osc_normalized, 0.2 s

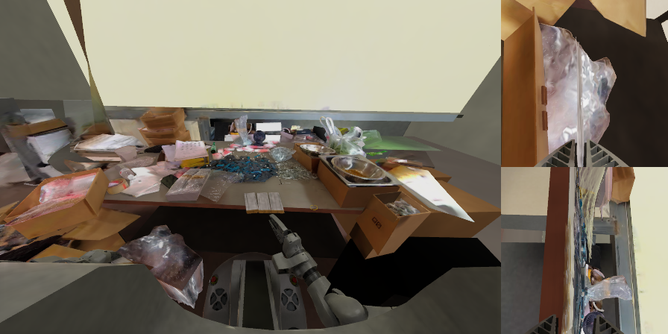R 210 -81 15, 92 40 1, -1 -1 100, 26. L 39 523 4, 60 25 -76, 79 -26 55, 5. Base. Camera -237 23 564, 86 0 -51, 0 -100 0

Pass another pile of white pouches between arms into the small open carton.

[0.009, -0.091, -0.027, -0.007, 0.011, -0.046, 0.53, -0.036, 0.051, -0.023, 0.035, 0.053, 0.025, 0.96, 0.000, 0.000, 0.000]
